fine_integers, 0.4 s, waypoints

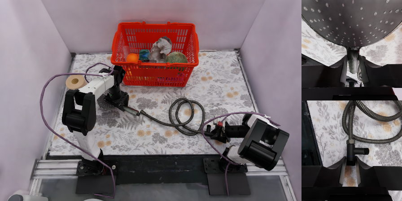R 149 -271 34, 25 77 -59, 95 -30 2, 26. L 305 192 67, -1 5 -100, 87 -50 -3, 31. Camera -185 28 947, 51 1 -86, -1 -100 -3
14877,-27065,3414,-19358,-14423,-10065,2552,30457,19177,6714,-26773,-15521,-327,3138

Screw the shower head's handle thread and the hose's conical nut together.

15121,-26484,3332,-19166,-13895,-10748,0,30512,23092,8487,-26758,-15453,-1335,0
